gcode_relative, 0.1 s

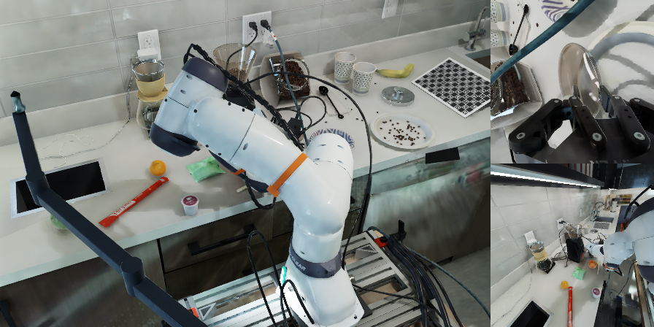R 540 -194 28, 52 -61 -60, -39 45 -80, 33. Camera -576 432 966, 71 -31 -64, -41 -91 0

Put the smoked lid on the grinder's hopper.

G91 G1 X0.0 Y0.0 Z0.0 A0.0 B0.0 C0.0 S30.2
